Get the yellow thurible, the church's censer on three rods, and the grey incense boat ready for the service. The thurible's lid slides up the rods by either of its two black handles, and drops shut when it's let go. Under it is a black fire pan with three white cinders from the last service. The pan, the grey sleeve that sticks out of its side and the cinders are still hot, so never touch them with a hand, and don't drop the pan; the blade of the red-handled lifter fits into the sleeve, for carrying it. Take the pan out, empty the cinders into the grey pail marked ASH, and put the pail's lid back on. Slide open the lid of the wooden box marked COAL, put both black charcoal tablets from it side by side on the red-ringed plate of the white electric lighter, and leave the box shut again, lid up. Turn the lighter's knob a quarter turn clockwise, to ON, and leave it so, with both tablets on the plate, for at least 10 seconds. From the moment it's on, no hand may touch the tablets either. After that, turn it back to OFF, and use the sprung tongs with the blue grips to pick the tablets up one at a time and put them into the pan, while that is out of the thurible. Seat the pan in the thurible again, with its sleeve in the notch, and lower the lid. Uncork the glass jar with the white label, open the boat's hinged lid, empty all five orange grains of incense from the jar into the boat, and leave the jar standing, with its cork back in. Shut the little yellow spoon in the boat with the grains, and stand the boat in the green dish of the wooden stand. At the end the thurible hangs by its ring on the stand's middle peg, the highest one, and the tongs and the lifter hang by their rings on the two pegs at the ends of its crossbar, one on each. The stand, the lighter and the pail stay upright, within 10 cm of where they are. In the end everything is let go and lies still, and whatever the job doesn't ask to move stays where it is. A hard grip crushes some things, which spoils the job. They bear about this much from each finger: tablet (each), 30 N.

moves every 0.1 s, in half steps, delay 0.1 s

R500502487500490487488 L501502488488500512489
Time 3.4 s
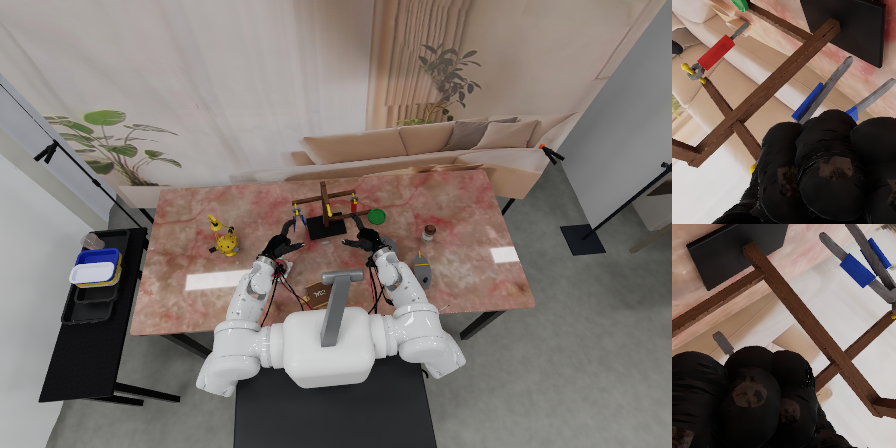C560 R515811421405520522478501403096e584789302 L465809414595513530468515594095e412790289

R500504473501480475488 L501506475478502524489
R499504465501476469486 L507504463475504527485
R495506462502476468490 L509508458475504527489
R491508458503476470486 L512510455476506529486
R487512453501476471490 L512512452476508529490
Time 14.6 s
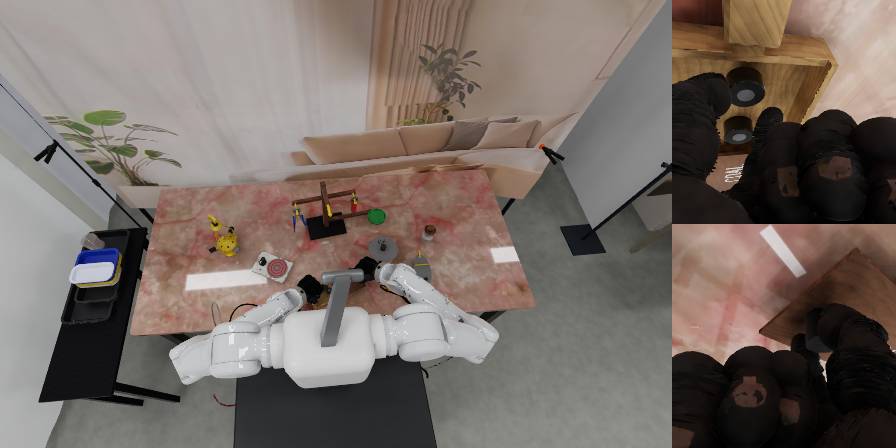C560 R521846390458587475550500414018e605774312 L481849373529595489534501594033e395778298

L501516497
L501514497
L501506497
hold
hold
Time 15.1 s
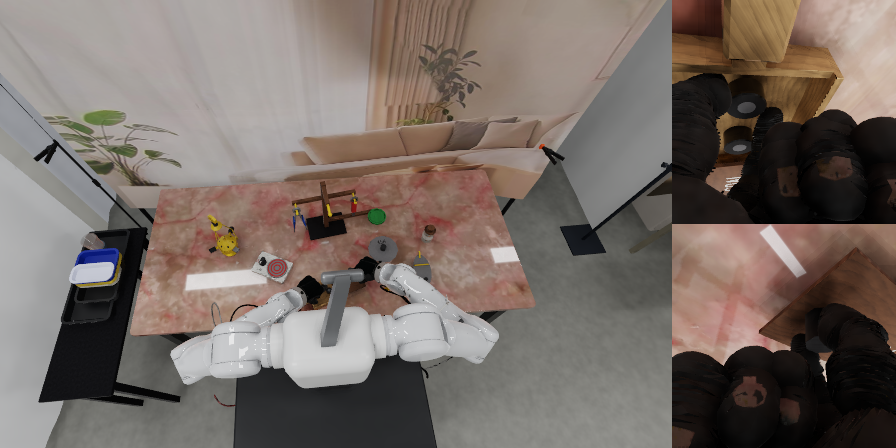C560 R521846390458587475550500414018e605774312 L481851373528595489534501594033e395779298

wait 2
L501502497500502500474
L502502499500502500474
L500502500500500500491
L498502501500500500491
L498502501500500500491
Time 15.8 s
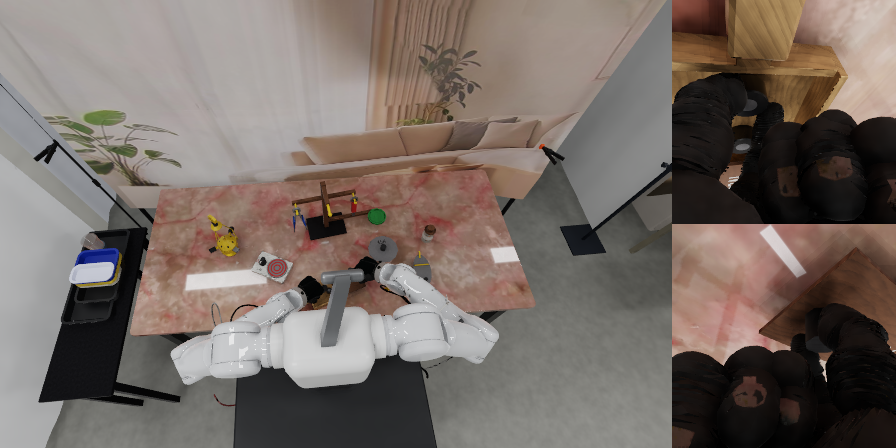C560 R521846390458587475550500414018e605774312 L481851373529595488534501594021e395779298

L498484501
L497466499
L501452502
L503450505
L501466506
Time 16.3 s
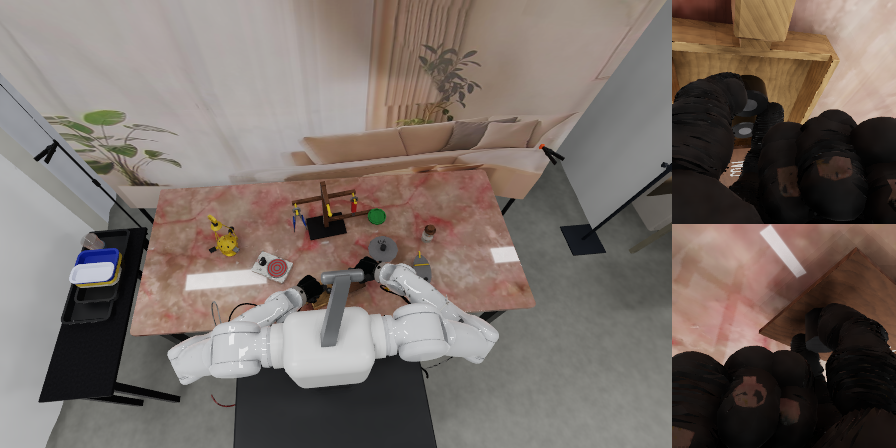C560 R521846390458587475550500414018e605774312 L481846372528595487535502594021e394778298

L499484507
L498494505
L500494504
L500494504
L500494504
L500496504
L499498503
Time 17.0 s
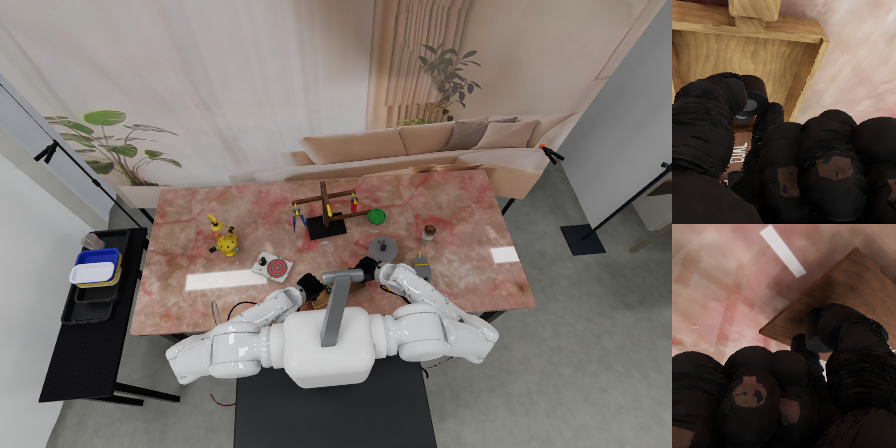C560 R521846390458587475550500414018e605774312 L481843372529595488535501594021e393777298

hold
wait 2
L474492515
L449484527500498500490
L441484530
L445486529503498501490
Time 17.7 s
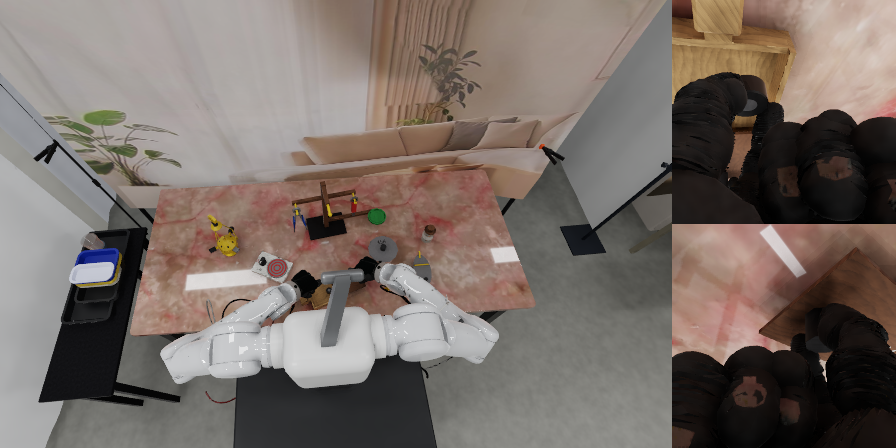C560 R521846390458587475550500414018e605774312 L475841376529595488534501594021e390774298

L440488533
L442490532501496502490
L440492533
L440494533
L441496535501498502490
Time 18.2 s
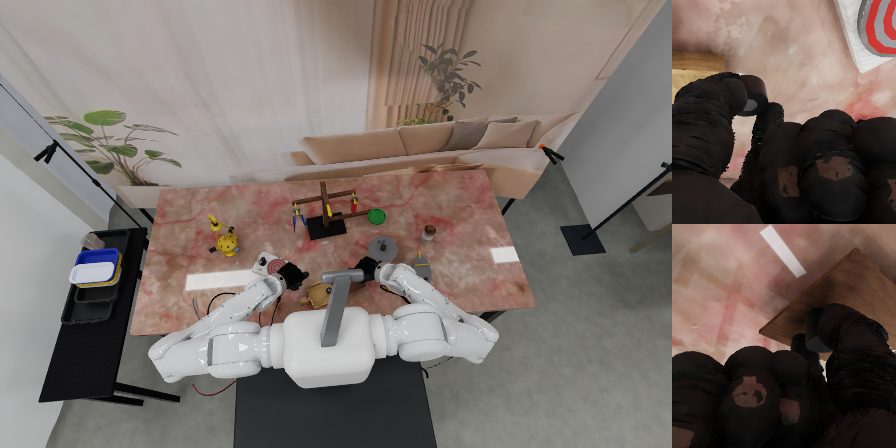C560 R521846390458587475550500414018e605774312 L462838383530595489532501595021e384767299

L441496535501496502490
L438496536
L440498533501496502490
L444502531
L451504528500496500490
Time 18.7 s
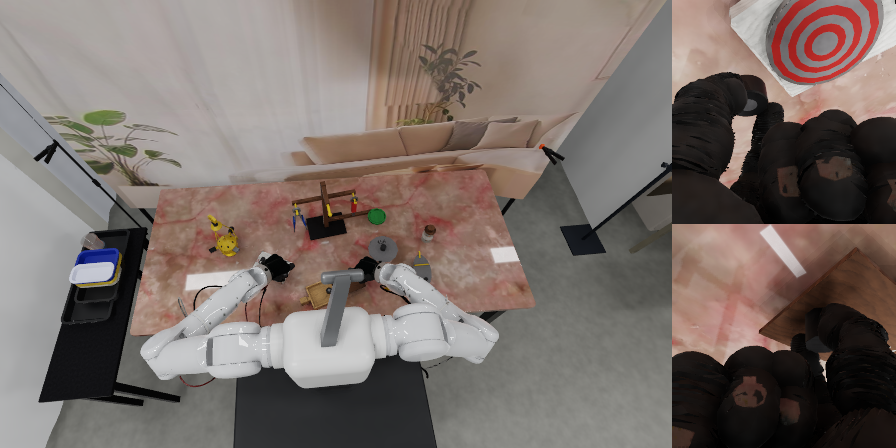C560 R521846390458587475550500414018e605774312 L448837391529595490530501595021e381763300

L453504527
L465504519498496501490
L477512513
L486520509
L493522503500498500490
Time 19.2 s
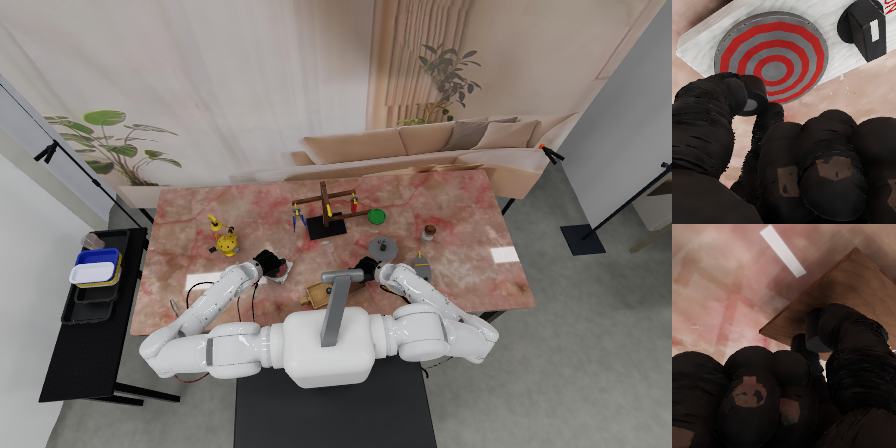C560 R521846390458587475550500414018e605774312 L439838396529595491527501596021e381762301

L496518500
L499518498
L500520496
L502520495
L502520495
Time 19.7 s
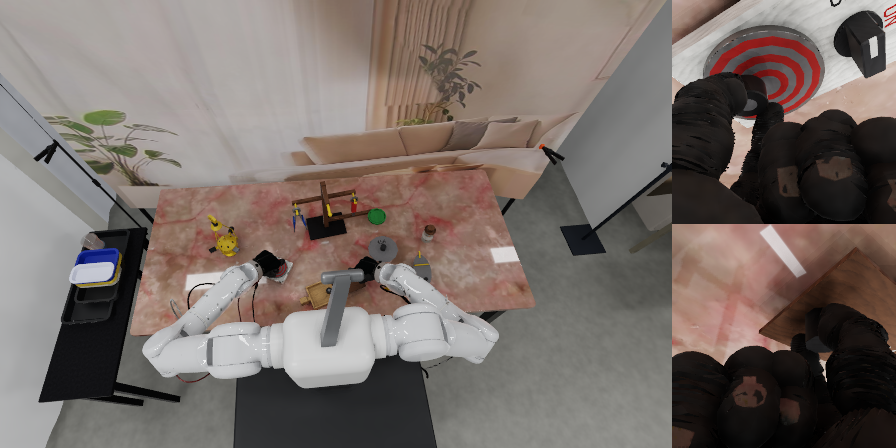C560 R521846390458587475550500414018e605774312 L438842397529595491526501597021e382764301

L502516495
L502510495499500498515
L502506495500500500515
L502506495498500501508
L502506495
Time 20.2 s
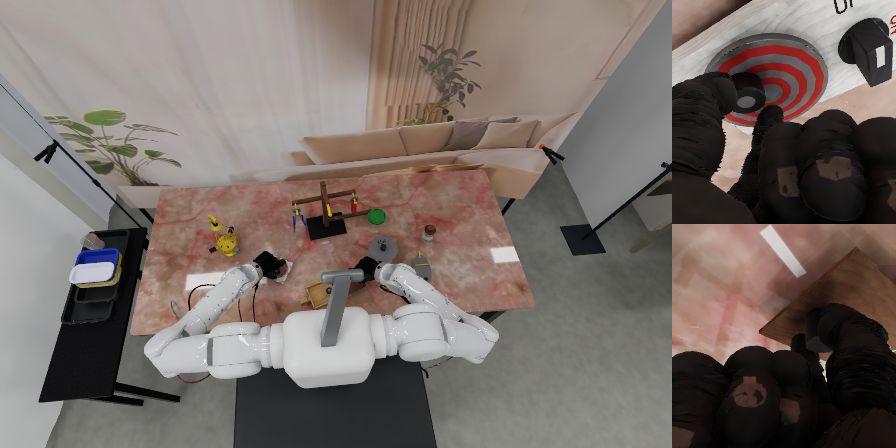C560 R521846390458587475550500414018e605774312 L438844397530595492526500597028e383765301

L503504496
L501504497
hold
hold
hold
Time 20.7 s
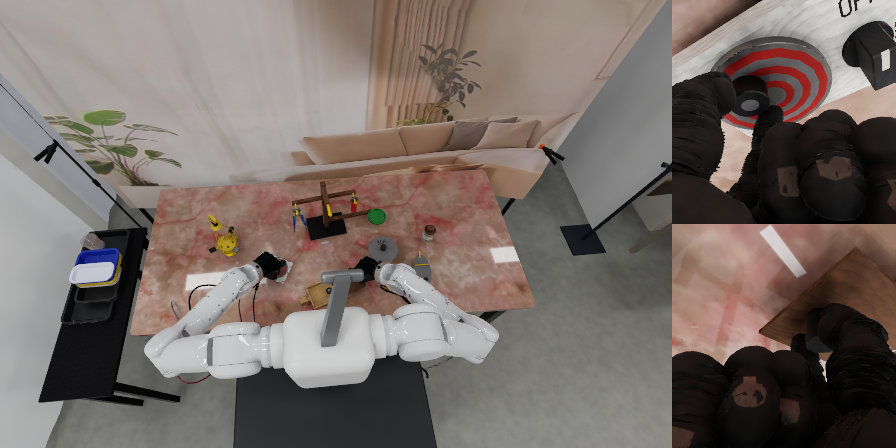C560 R521846390458587475550500414018e605774312 L438844396530595491526501597029e383765301

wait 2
R500500500500500500523 L501474497
R500500500500500500523 L503446496497496499500
R497470499502496499510 L515434484494486501507
R494438496505494496500 L528440471489478501507
R471448490507490492500 L546462456488480499500
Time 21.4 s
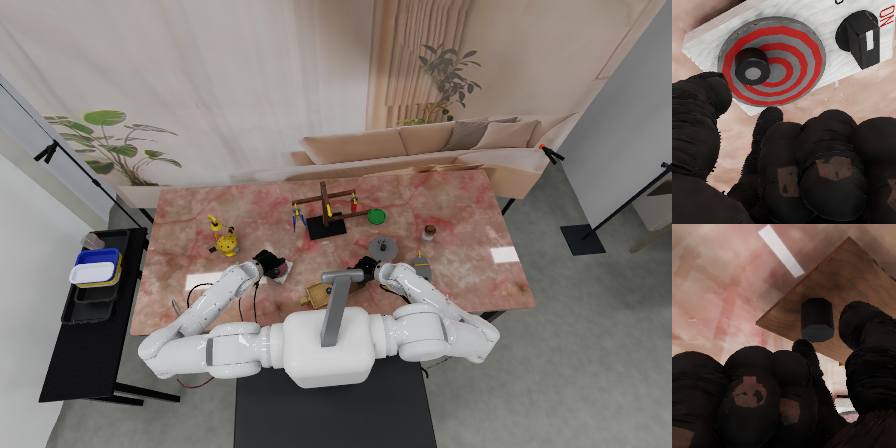C560 R521842389459587475552500414033e605773312 L440835394530595489518506598033e381762300

R446472479507488492500 L547478455491480500500
R434484474504488494500 L547490455492482502500
R430492474505490496500 L553498453492484502500
R428502475505490496500 L555506452492484502500
R428506470503488496500 L556510451491484500500
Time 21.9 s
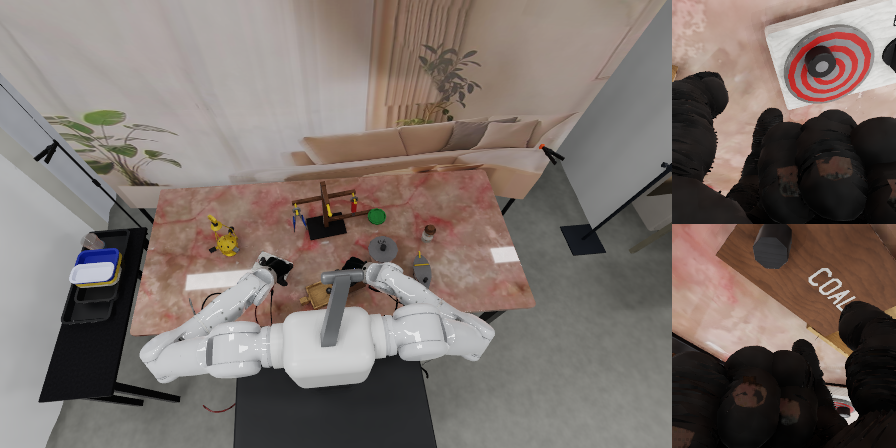C560 R508837384468592476560500420033e602776314 L450832383530594487500514599035e382764298

R432518475505488493500 L555516449489482501500
R440528476505486493500 L550522452490482503500
R447532477504488494500 L548522457492486502500
R465522488503492496500 L533514471496492500500
R483508493 L525514477496492502500
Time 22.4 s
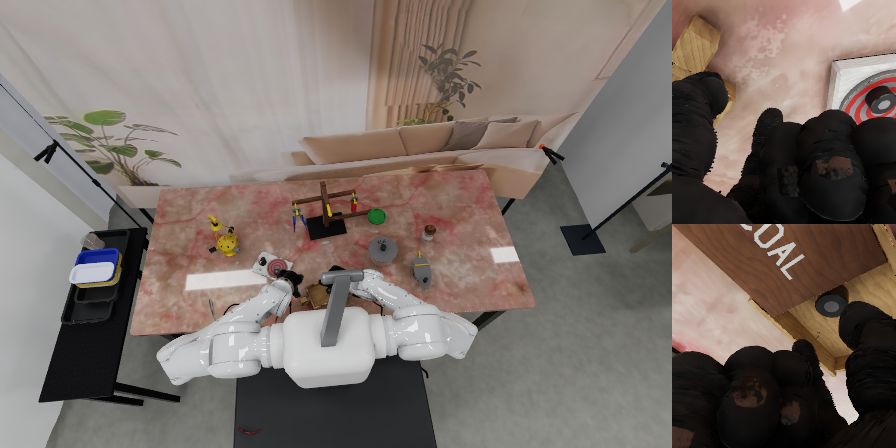C560 R494843378476594477568500426033e593782316 L461837373530594485485520597035e389773297

L516518479495490503500
L520520477494492501500
L513516485496492502500
L512512488498494501500
L508512489498494501500
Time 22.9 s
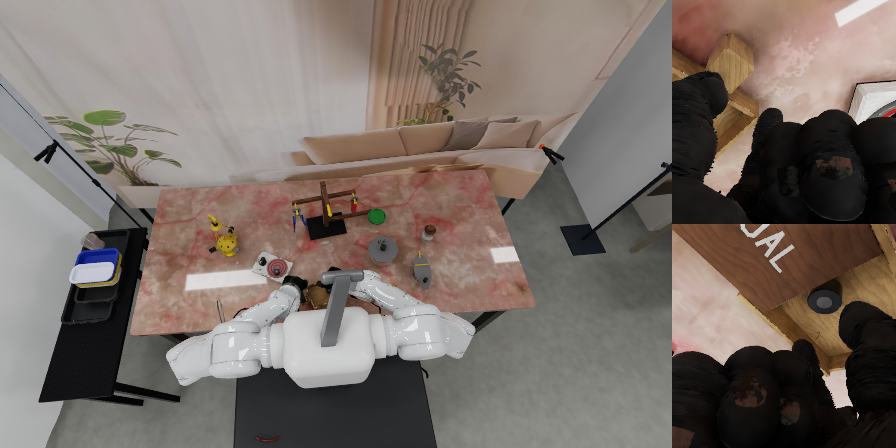C560 R493843378476594477568500427033e592783317 L465840369529594484477523595035e393777297

L507512488496494502500
L507510488496494502500
L508510489
L505508493
L503504496e510508489
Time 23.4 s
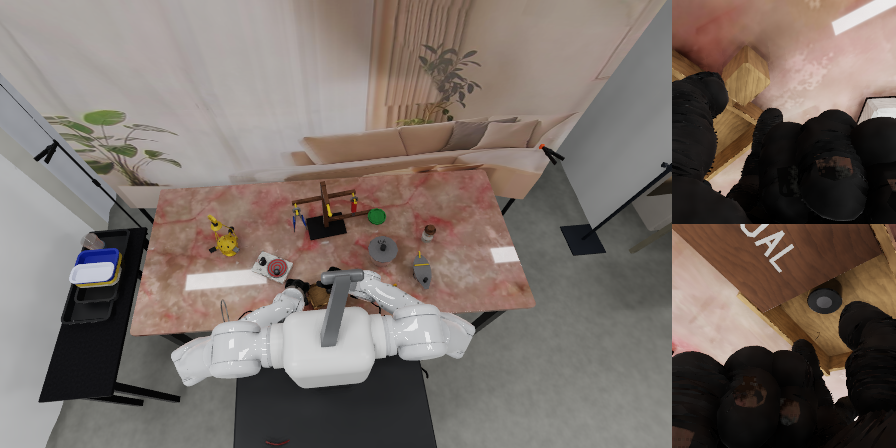C560 R493843378476594477569500427033e592783317 L467843366529594484473524593035e396780297

Le508508489
hold
hold
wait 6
R501506502
R501512502
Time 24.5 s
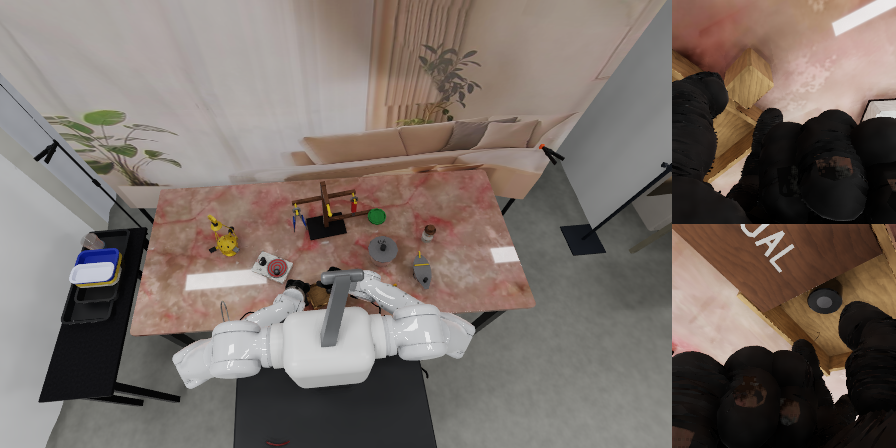C560 R493843378476594477568500427033e592783317 L467843366529594484473524593035e397780296

R500516500
R497516499
R497516499
R497516499
R497510499
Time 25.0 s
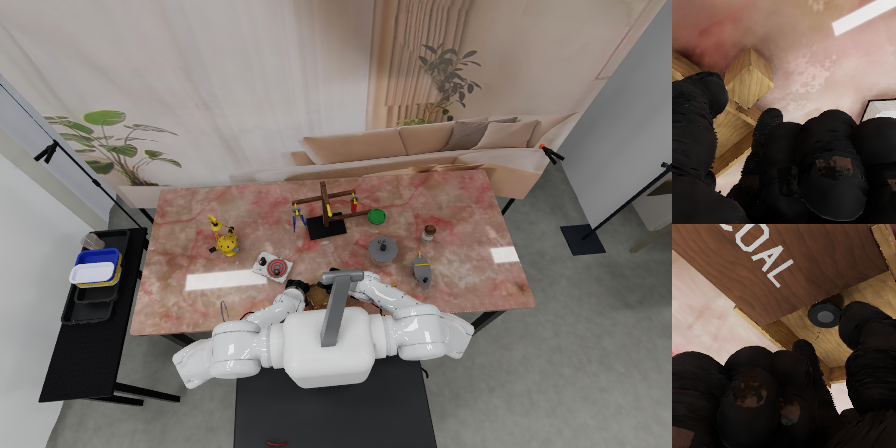C560 R493847378476594477569500427033e591784317 L467843366529594484473524593035e397780296

R499510498
R498512501
R499512498
R497512499
R497514499
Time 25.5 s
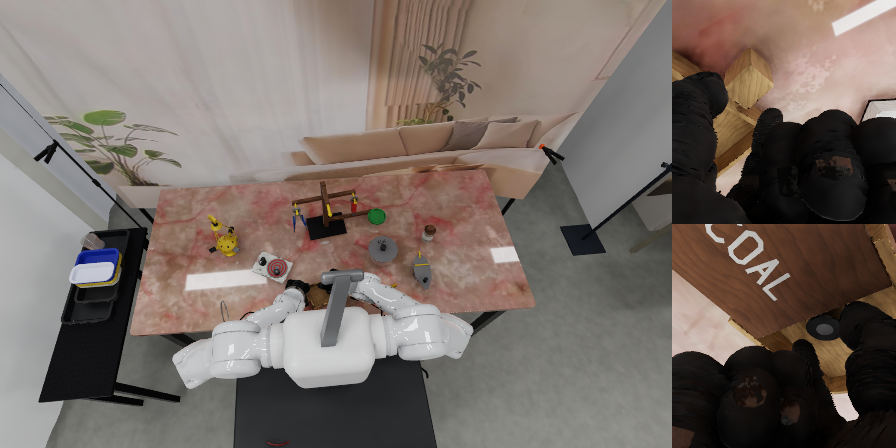C560 R493849378476594477568500427033e591784317 L467843366529594484473524593035e397780296

R497512499
R499506498
hold
hold
hold
R499500498498500501477
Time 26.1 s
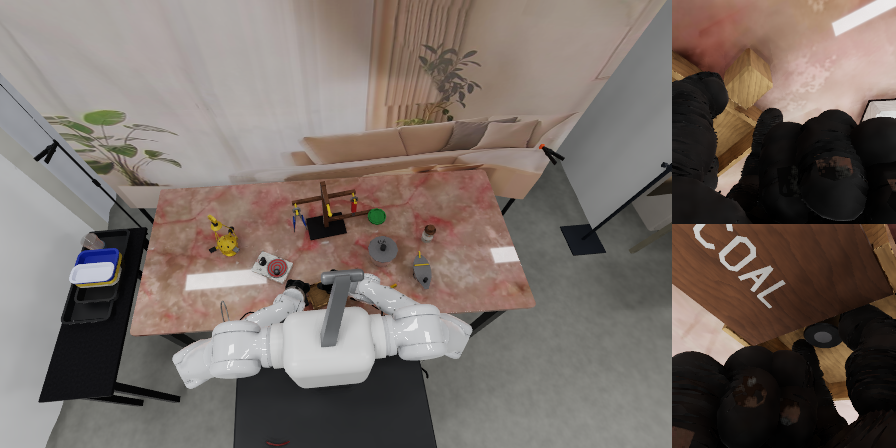C560 R493851378476594477568500427033e590784316 L467843366529594484473524593035e397780296

R499500498498500501477
R500500500498500501492
R500500500500500500492
R498500501500500500492
R498482501
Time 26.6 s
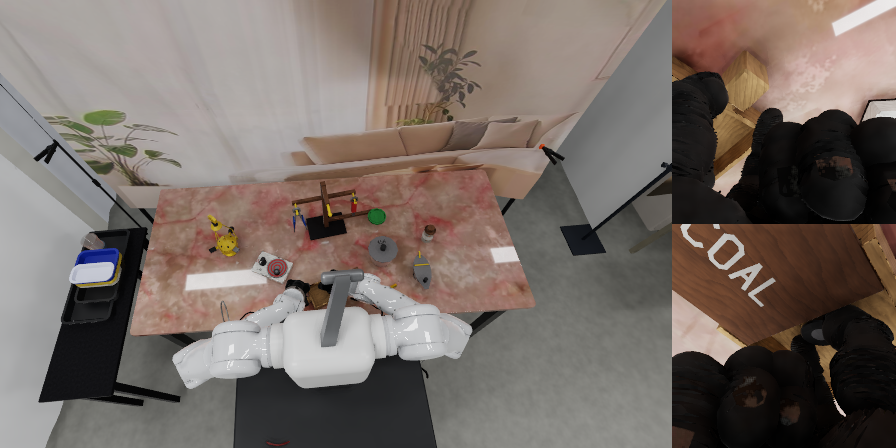C560 R493851378476594477569499427021e590784316 L467843366529594484473524593035e397780296

R500464500
R499454503
R501454502
R501472502
R502488504
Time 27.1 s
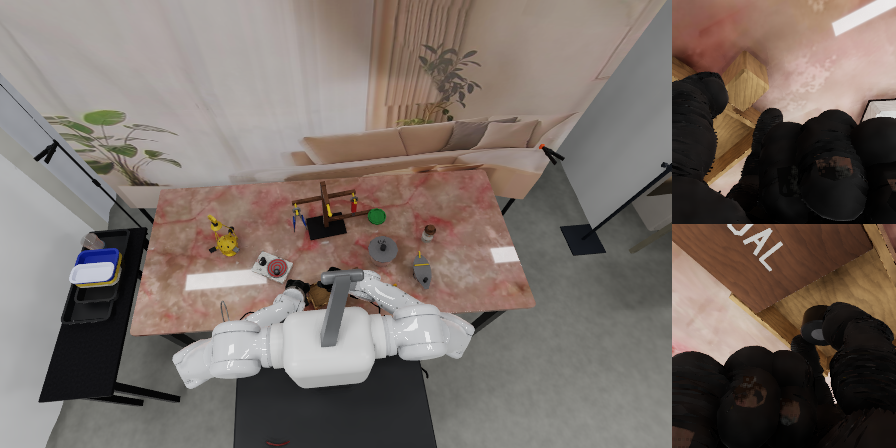C560 R492843378476594476568499427021e591784317 L467843366529594484473524593035e397781296

hold
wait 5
R476492516498498501490 L500512500501496502500
R450486530498496501490 L500524500
R442480537 L503528496498496501500
R439482534501498502490 L503528496
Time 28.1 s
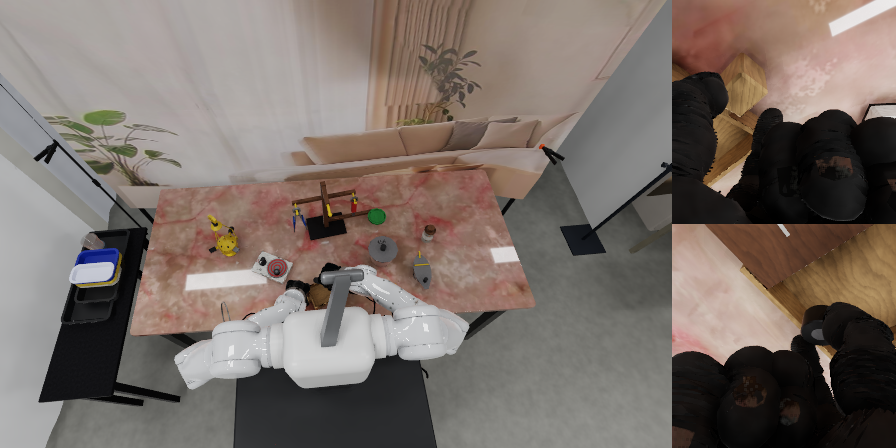C560 R488841382477594475569498428021e587785321 L467846366528595485471524593035e398782295

R437486535500496500490 L503528496
R439486529 L500526496e512510483
R440486531 L500516496500500500470e510508484
R433490532501496502490 L500504500500500500470
R439490529 L500500500500500500489
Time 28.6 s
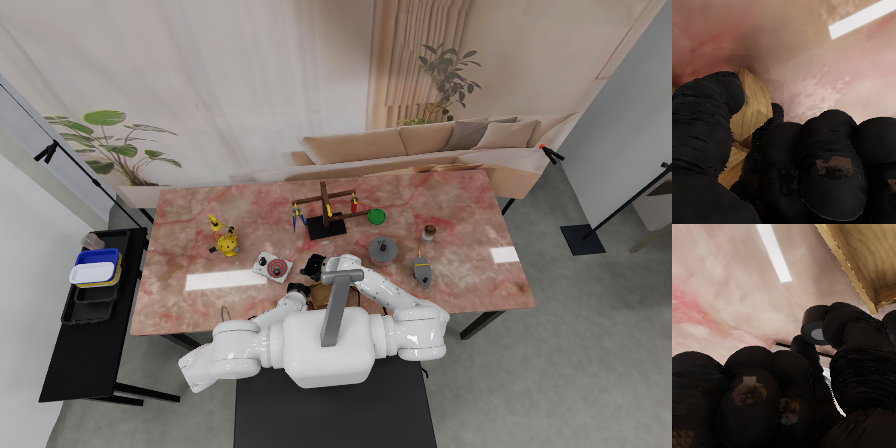C560 R474838390477594475571498430021e574788329 L467851366528595485470524592022e401783293

R439490529 L500500500500500500489
R433494532500498500490 L500500500500500500489
R438494528
R436494528500496500490
R432496530
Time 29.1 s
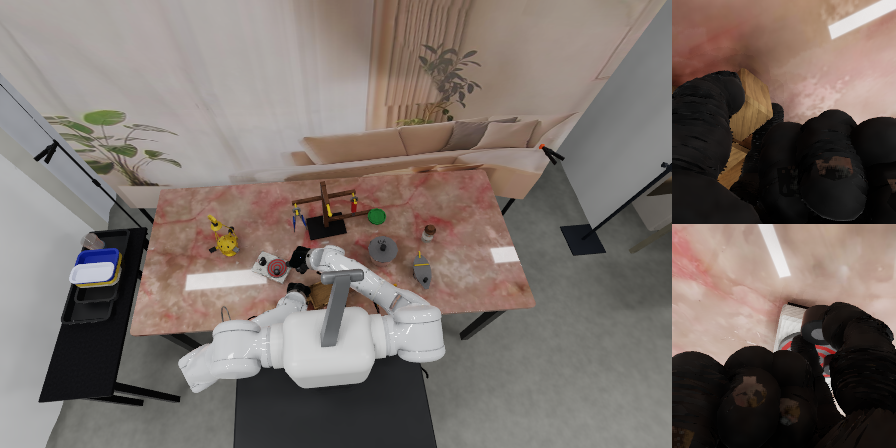C560 R460837398478594474572498431021e560787338 L467851366528595485470524593022e401783293

R438494528501496502490
R441498524501494502490 Le506504490
R445504524 Le506504490
R450502520502496499490
R460500515
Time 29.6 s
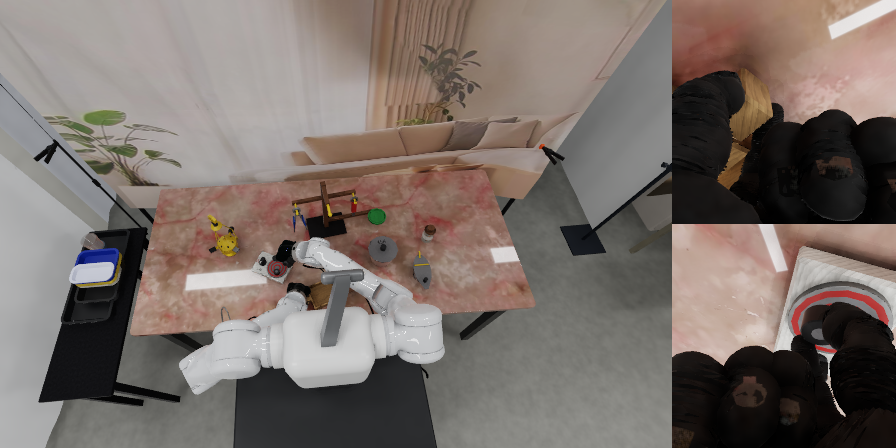C560 R446837404478594474574499433021e547783345 L467851366528595485470524592022e401784292

R473510508500496500490
R482518504
R489520501
R490514498500498500490
R493512499
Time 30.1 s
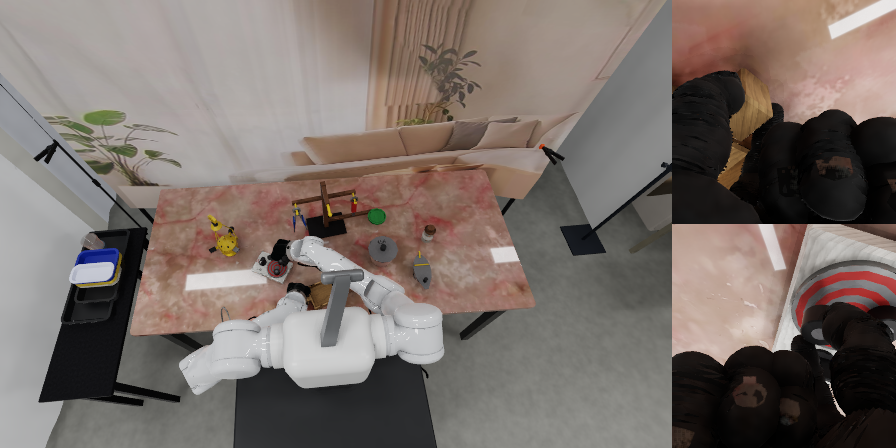C560 R441840406478594473576499435021e540780347 L467851366528595485470524593022e401784292

R496514500
R496516497
R496516497
R496510497
R496504497
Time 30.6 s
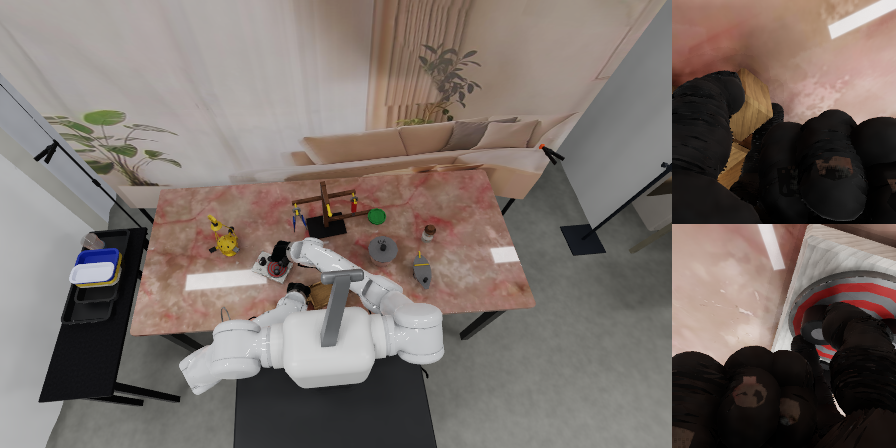C560 R441843406478594473576499435021e539780347 L467851366528595485470524593022e402784292

R496500497
hold
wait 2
R498500501500500500516
R498502501500500500516
R501500502500500500509
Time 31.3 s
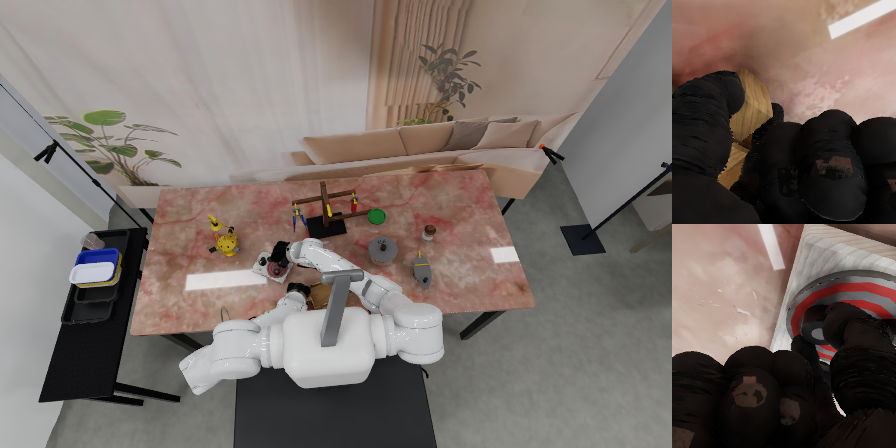C560 R440844406478594473576499435025e539780347 L467851366528595485470524593022e402784292

hold
hold
hold
hold
R511472499
R519444498502500499500
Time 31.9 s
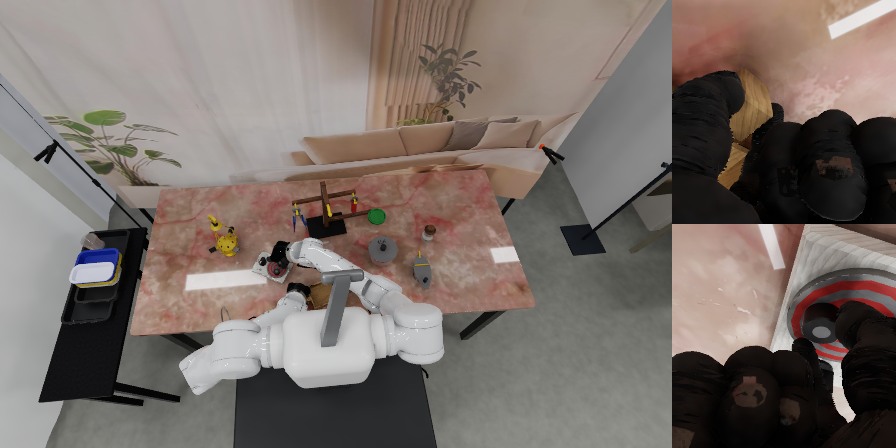C560 R441843406479594473576499435029e540780347 L467851366528595485470524593022e402784292

R539446493504500500508
R558466486504502498508
R572480483
R543486488
R546492489504502498500
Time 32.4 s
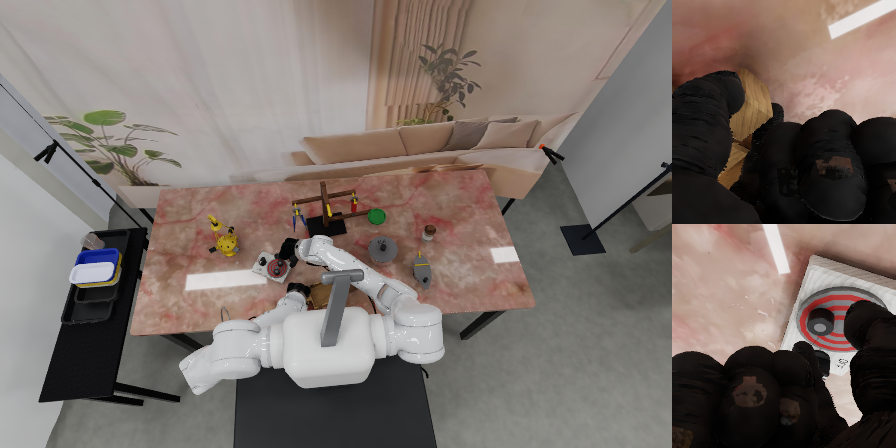C560 R452833404480595475575499434036e552784345 L467851366528595485470524593022e402784292

R559492485
R575492484504502498500
R550496489
R549500487
R561498484501502497500
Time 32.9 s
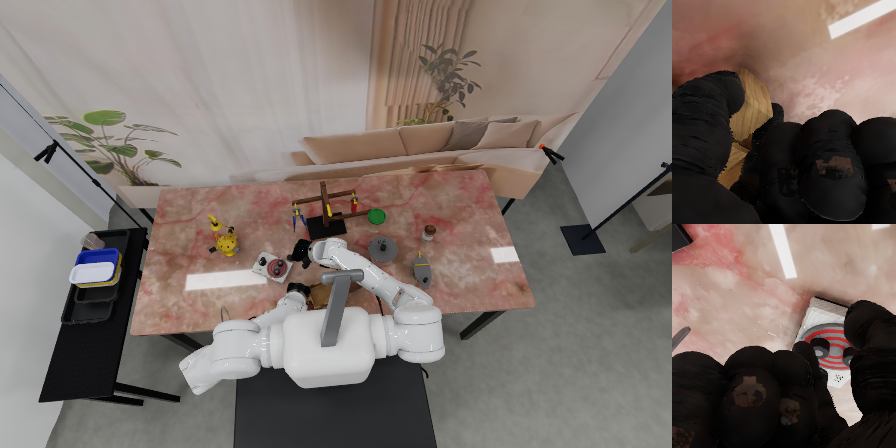C560 R465830402481596478575500434036e564785340 L467851366528595485470524593022e402784292

R577500485
R549500487
R550504489502502499500
R559502485504502498500
R576506483
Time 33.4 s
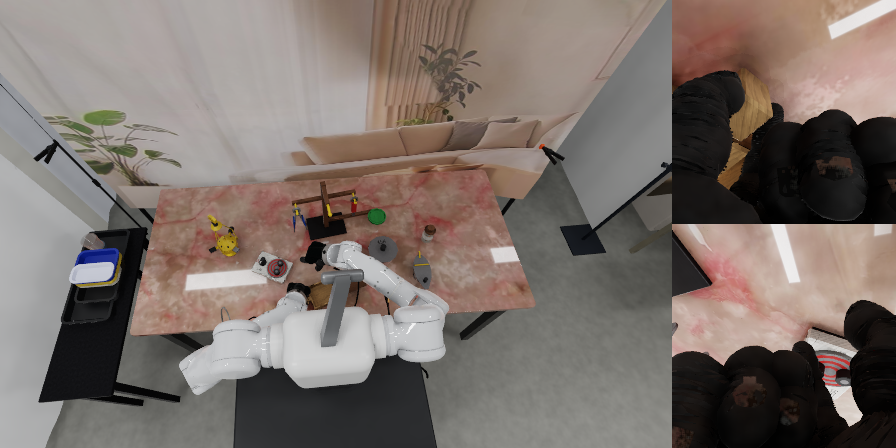C560 R479830399482596480574500433036e576785335 L467851366528595485470524593022e402784292

R552506488
R552508488501502497500
R559508485503502496500
R575512484
R552508488
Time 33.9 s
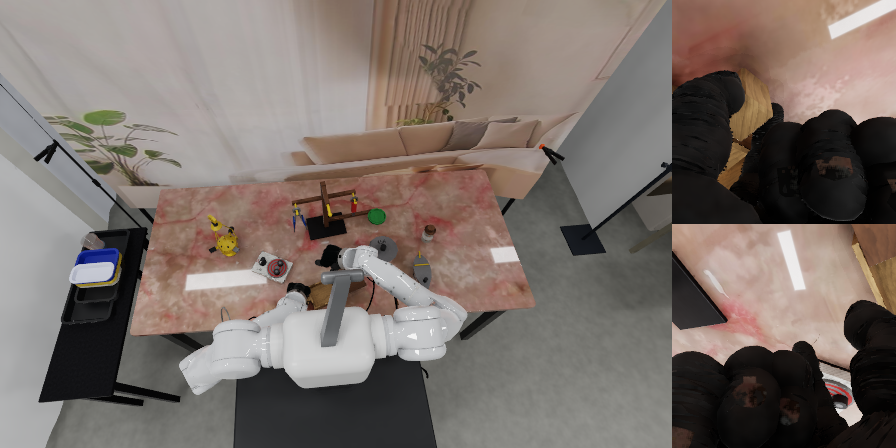C560 R494831396484597483573500431036e589782329 L467851366528595485470524593022e402784292

R552512488501502497500
R559512485504502498500
R572518483
R551514487501502497500
R541514489
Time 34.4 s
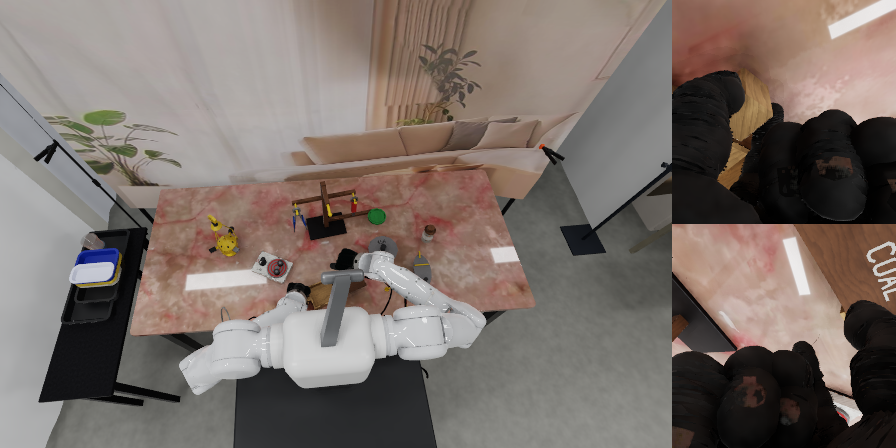C560 R509833394485598485572500430036e599776322 L467851366528595485470524593022e402784292

R537512489501502497500
R538514491
R529512491502502499500
R523510493
R519508493
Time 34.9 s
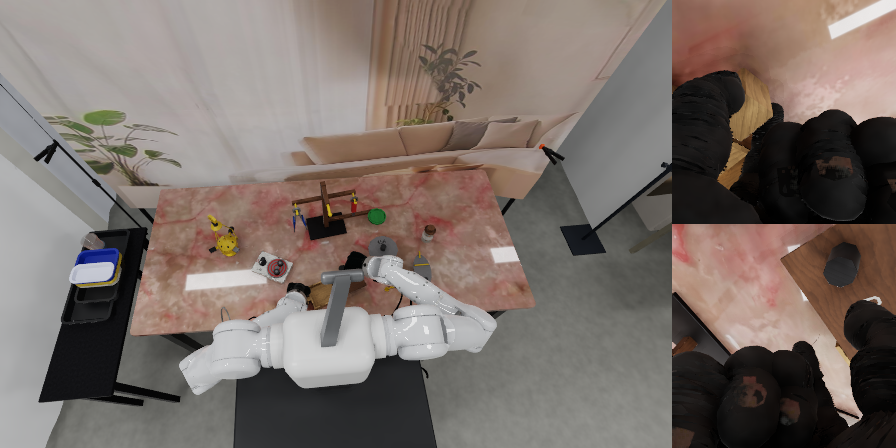C560 R517836392486598486571500429036e605772319 L467851366528595485470524593022e402784292

R515506495
R513506496501500497500
R515506495
R515506495
R509504496
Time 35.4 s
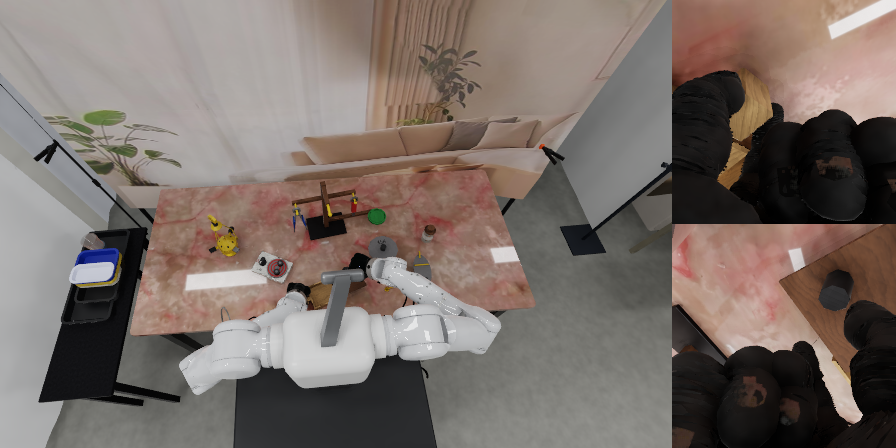C560 R520837391487598487571500429036e607770317 L467851366528595485470524593022e402784292

R504504498
hold
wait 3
R501512497
R502522495
R501528493500502500500
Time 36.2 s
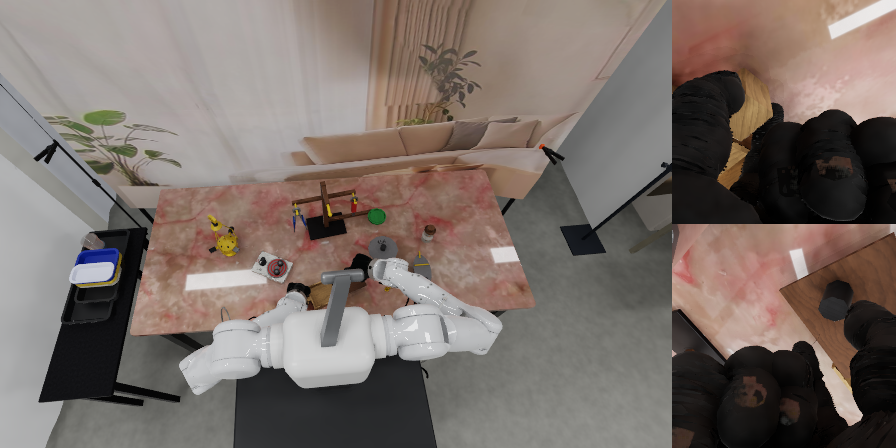C560 R522839391487598487571500429036e607770317 L467851366528595485470524593022e402784292

R499530494
R499530494
R498530496
R498518496498500501468
R496506497498500501468
